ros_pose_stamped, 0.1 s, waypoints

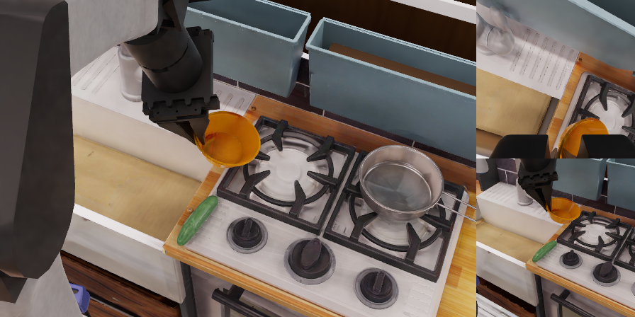R 327 55 80, 37 -3 -93, 38 -91 18, 5. Camera -44 -174 613, 54 26 -80, 43 -90 0
pose: {position: {x: 0.3270, y: 0.0545, z: 0.0800}, orientation: {x: 0.960, y: 0.207, z: 0.181, w: 0.055}}
gripper: {position: 0.0046}

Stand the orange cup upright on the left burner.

pose: {position: {x: 0.3472, y: 0.0027, z: 0.0756}, orientation: {x: 0.919, y: 0.311, z: 0.204, w: 0.129}}
gripper: {position: 0.0000}
